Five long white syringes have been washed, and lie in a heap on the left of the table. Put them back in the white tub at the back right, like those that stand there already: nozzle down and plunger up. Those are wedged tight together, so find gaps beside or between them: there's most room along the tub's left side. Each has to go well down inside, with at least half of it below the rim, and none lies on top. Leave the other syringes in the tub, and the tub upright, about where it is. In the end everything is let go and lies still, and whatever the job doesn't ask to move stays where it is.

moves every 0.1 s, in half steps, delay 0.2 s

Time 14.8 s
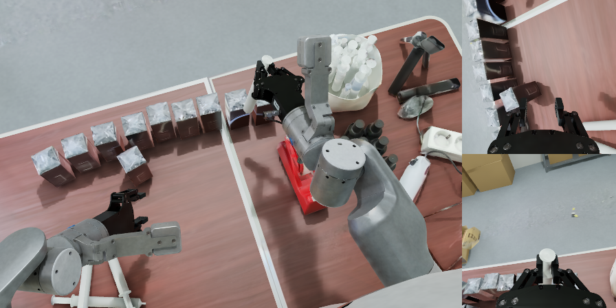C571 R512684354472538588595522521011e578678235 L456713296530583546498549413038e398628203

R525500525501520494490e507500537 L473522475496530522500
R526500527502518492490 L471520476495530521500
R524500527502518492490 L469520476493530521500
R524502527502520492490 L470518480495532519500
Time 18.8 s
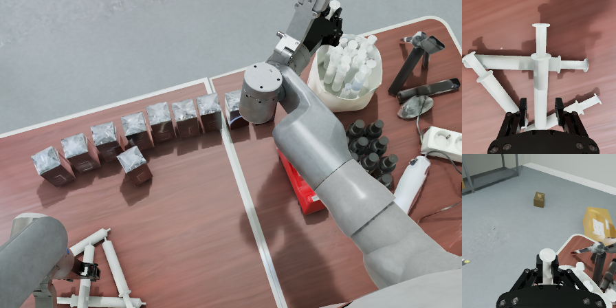C571 R545691384556526578582495443011e557667269 L425742270500600492400500501038e400630217

R500564494 L501520496e504500517
R499556498 L498516500
R498532500 L500510500
R498528500 L501510496
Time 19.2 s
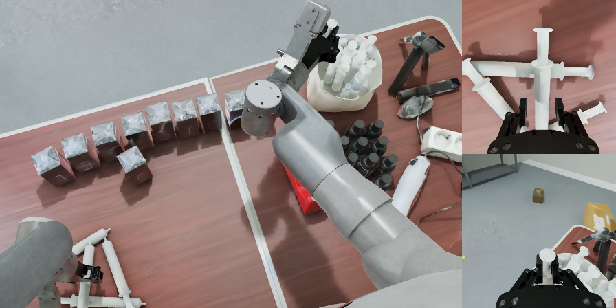C571 R546704383556526578582494443011e556666269 L425746269500600492400500501038e400630219

R498532500 L501512496
R499534498 L501512496
R499520498 L501508496
R498516500498500501490 L501504496498500501472
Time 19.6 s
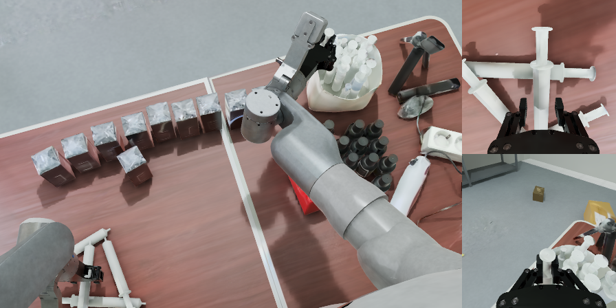C571 R546709383556526578582494443011e554665271 L425747269500600492400500501038e401631220

R498516500 L501502496498500501472e499494510
R498516500 L503500497498500500482e499492510
R498512500498500500490e503492513 L500498500500500500493
R498510500e503492513 L500500502500500500493
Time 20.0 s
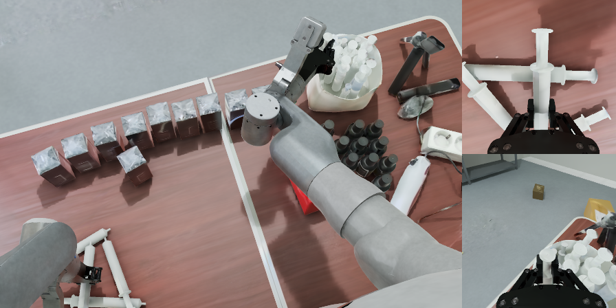C571 R546713383556527578582494443011e553664272 L426748268500600491400500501018e401631221

R501504504499500498490 L500500498500500500493
R500512502
R498512501
R498506500498500501514
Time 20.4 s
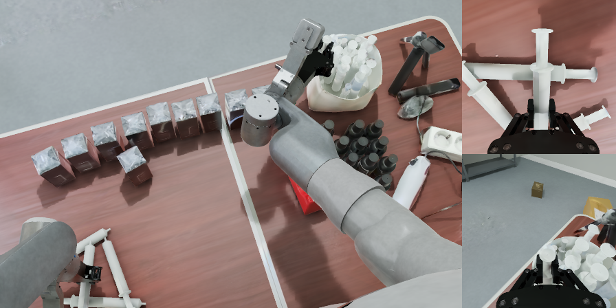C571 R546715383557528578582492443011e553663274 L426748268500600491400500501018e401631221

R499502498498500501514
R500502498500500500512
R503506497
R502504499
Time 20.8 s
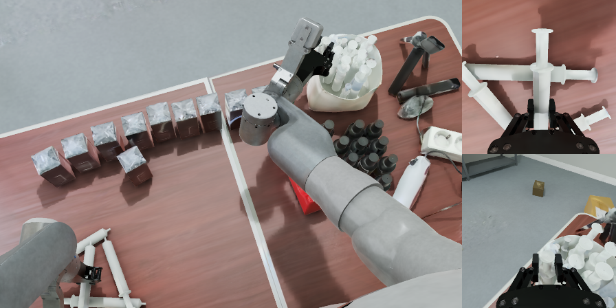C571 R546716383556529578582493443022e552662275 L426748268500600491400500501018e401631221

hold
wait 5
R495500495500498500500 L500486500
R491500487500494500500 L500470500
R488500476498490500500 L499458504502498499490
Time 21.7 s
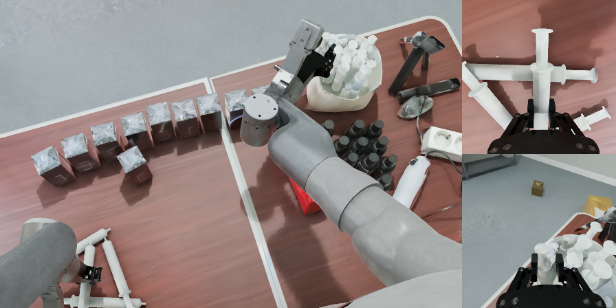C571 R545716383556528578582493444024e553663273 L426747268500600491400500501018e401630220

R485502469498488500500 L500452506502494499490
R484500467500490500508 L509458513507482498490
R484500467500494500508 L519466523512472495490
R481494468500494502505 L521472522514466495490
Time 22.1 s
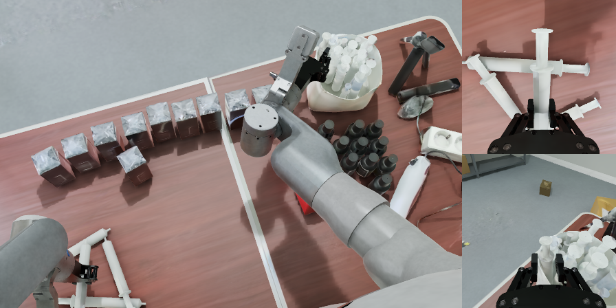C571 R541715378550529582586493450026e557668267 L427739269502600493400501494018e399626217

R479490470500490502500 L521472522514464493490
R481488470499486504500 L524474519511466490490
R481488470498480508500e555522464 L524474521510466492490
R481488468498478510500e560520466 L525474523511466490490
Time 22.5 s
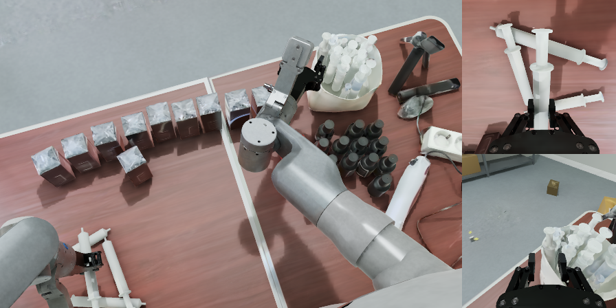C571 R537712373543530585590494456031e562672261 L432733274507600504405508468017e397624212

R481486470498478508500 L526474521511466488490
R479488470498478508500 L522474520509466488490
R481488470498478510500 L524474519507466487490
R481488468496478509500 L524476521509466488490
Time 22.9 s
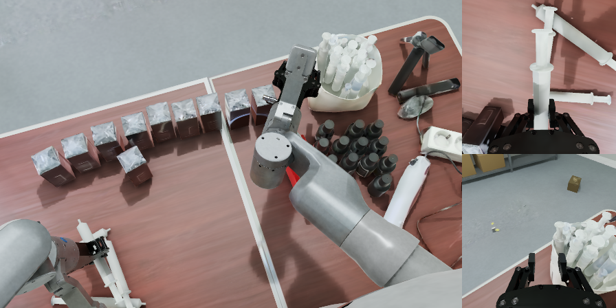C571 R531708367527534590596500472031e572675254 L437727279513598514418519446017e397623209

R481486468498478508500 L524476521510466486490
R481486470498478508500 L526476521506466483490
R481488470498478508500 L525476523506468483490
R481486470498478508500 L527478523508468484490
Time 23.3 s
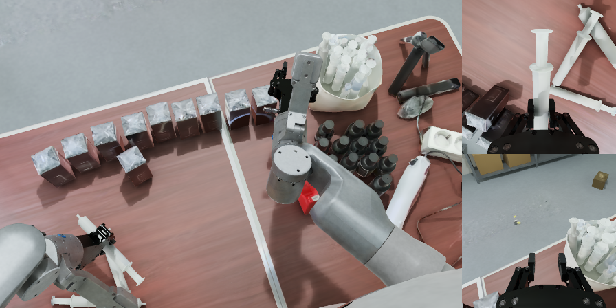C571 R526705362509537593599507488031e581676249 L442722283518595524437530428017e396623206

R481488468498476508500 L528478522506468483490
R481486470498476510500 L528480522505468481490
R481486470496478509500 L527480525507468481490
R483484471498480508500 L527482523505470481490
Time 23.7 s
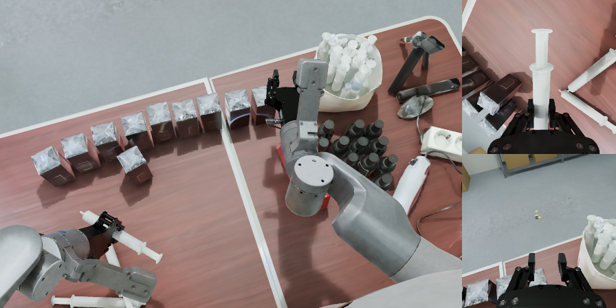C571 R522702357493537592599513503031e589676246 L447718288522592532458539418017e396623205

R482484473498478508500 L531480524505470479490
R482486473498478508500 L530482526506470477490e504518493
R484484473498478508500 L533484523504472476490e505520495
R483486471498478508500 L534486521502470476490
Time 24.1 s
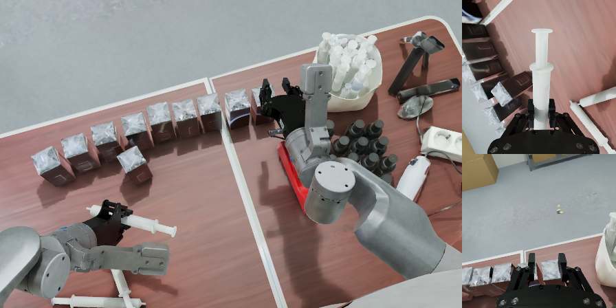C571 R516698350473538589596520520031e598674244 L453713294528586544488548413017e397625204

R482484473498480508500 L533484525502472476490
R482484473498478508500 L532486527503474474490
R482484473498478508500 L532486527503474474490
R484486473498478508500e525490492 L531488524503472474490
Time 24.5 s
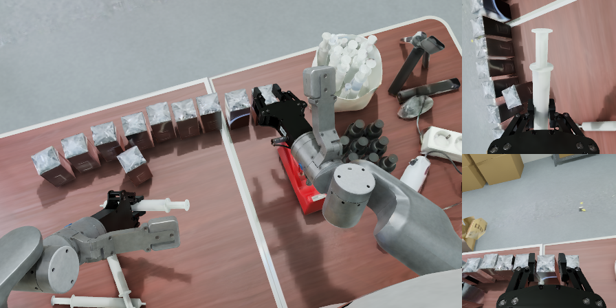C571 R512695345458537583590526534031e604672244 L458710299532580551513549414017e397628203

R480484472498478510500e520490493 L532488527501474473490
R482484473498480510500 L535490525501476471490
R482484473498480508500 L532490529501474471490
R482484473498478508500 L533494525499476471490
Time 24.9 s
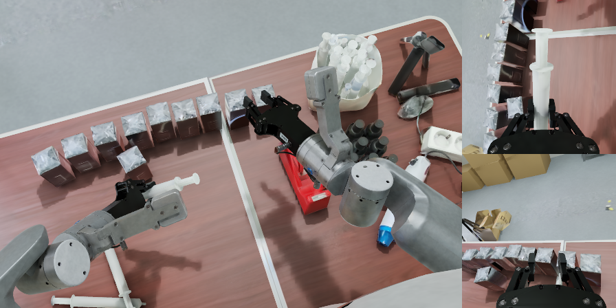C571 R506691339441534573580534549031e610669243 L465706305537571560543544421017e399632204

R482484475498478508500 L532492527502476469490
R482484475498478508500 L532492527500478469490
R481480477500478508500 L533494525498478468490
R481480477500478508500 L534490529500478467490e523544500
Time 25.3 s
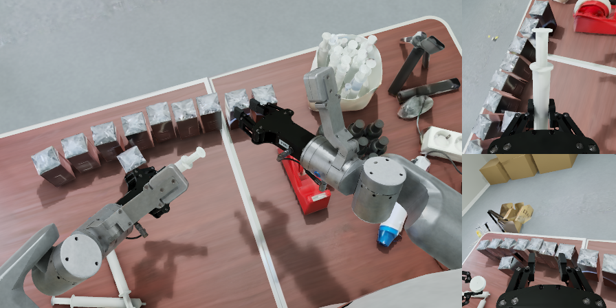C571 R501687332427531561568540561031e614667245 L472704311540563566565531430017e402638205

R481482477500480508500 L532494527500480469490e525544498
R490492489499488504500 L521500516499488481490
R494494490500490502500 L517498513500492484490
R491492487499490504500 L516494517501490480490
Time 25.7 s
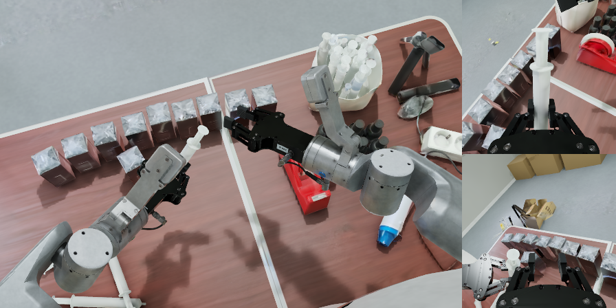C571 R497684328418527551557544569031e616665247 L477703315543556571578517440017e405645206

R491494487499490504500e498500501 L517496515499490481490
R492496490500492502500 L514498512499492487490
R497496497500496502500 L512496511501494490490
R497496497 L510498511500494492490
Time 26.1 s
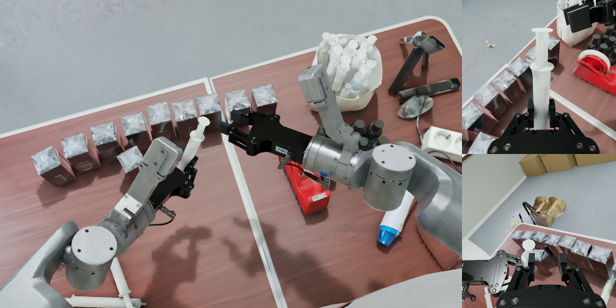C571 R496682325414525545551546573031e616665248 L480702318545551574583508444017e407647206

R497498497500496502500 L508498510500494492490
R497496495 L510496509500496492490
R499498498 L508498510500496492490
R499500498500498500500 L506498508500496494490
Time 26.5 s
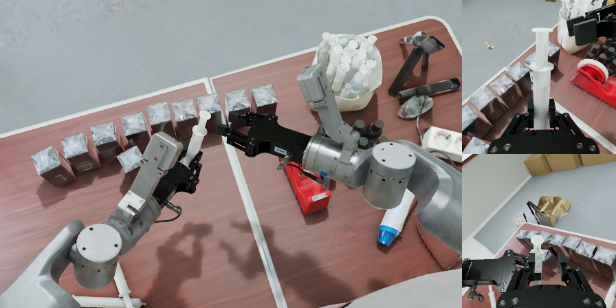C571 R495682324413524542549547574031e616665249 L482701320545548575585502447017e409650207

L503500505
hold
hold
hold
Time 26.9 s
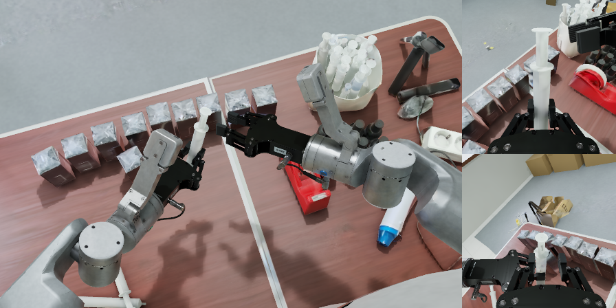C571 R494681324412524542548547574031e615665249 L483701321545547576586500449017e409651207

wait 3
R489502503
R478504507
R462504513
R450504516
R455502513500500502500
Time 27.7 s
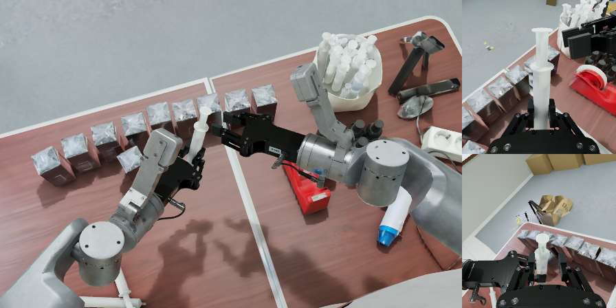C571 R490683325412524541548547574031e612666251 L483701321545547576586500449017e410651207

R466500512
R483500508500500500474
R493498502500500500474
R500498502500500500484
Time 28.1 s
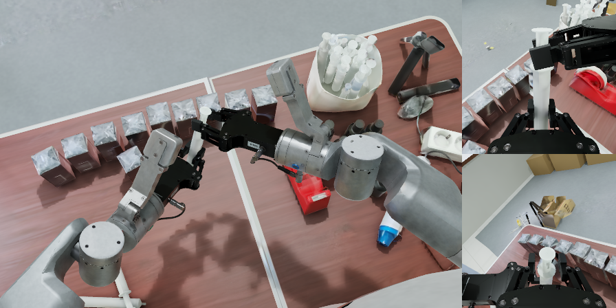C571 R484683327412524541547548574021e607669253 L483701321545547576586500449017e410651207

R498498500500500500495
hold
hold
L498500500502500500514
L500500500502500500510
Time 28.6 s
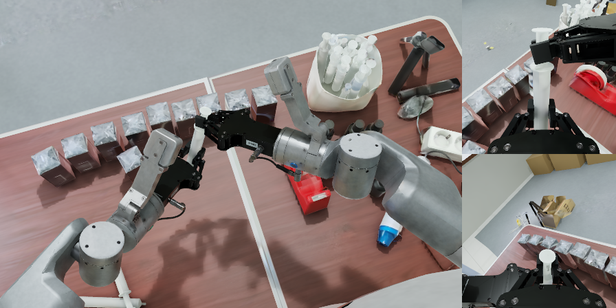C571 R484683328412524541548547574010e606669254 L483701321545547576586500449018e410651207

L500500500500500500508
hold
hold
hold
